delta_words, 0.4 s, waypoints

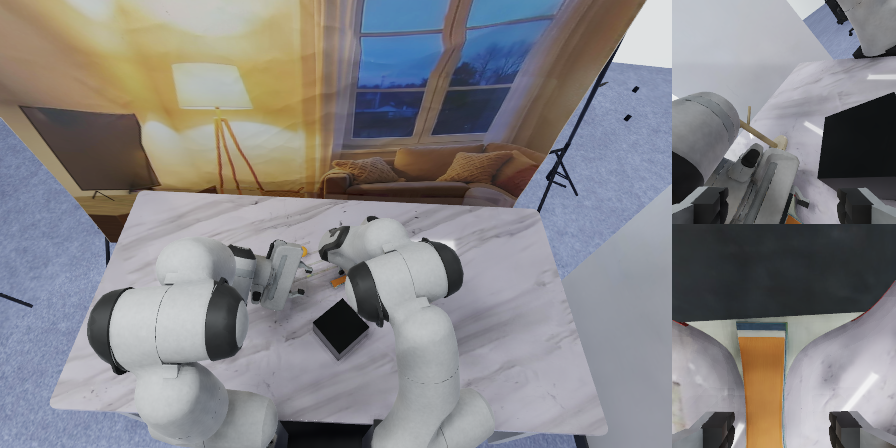R 64 1184 587, -28 94 -18, 49 -2 -87, 53. L -66 1008 492, 92 39 -2, -32 71 -62, 59. Camera 1217, 2 82 57, 100 -2 0

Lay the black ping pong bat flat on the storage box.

R left 3 down 15 away 12 tipaway 1 cw 1 close 11 L tipaway 0 open 1
